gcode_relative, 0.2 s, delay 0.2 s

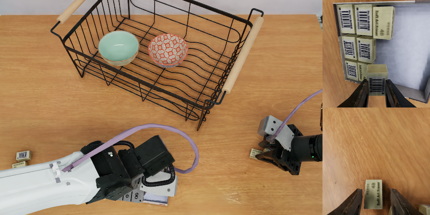R 260 -264 34, 24 60 -77, 91 -41 -3, 33. L 198 47 51, 33 -9 -94, -93 12 -33, 19. Camera 0 -9 721, 49 0 -87, 0 -100 0

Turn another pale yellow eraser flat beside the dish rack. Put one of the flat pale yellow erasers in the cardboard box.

T1 G91 G1 X0.0 Y-0.7 Z1.9 A0.0 B-0.3 C0.1 S32.9
T2 G91 G1 X0.0 Y0.0 Z0.0 A0.0 B0.0 C0.0 S11.9
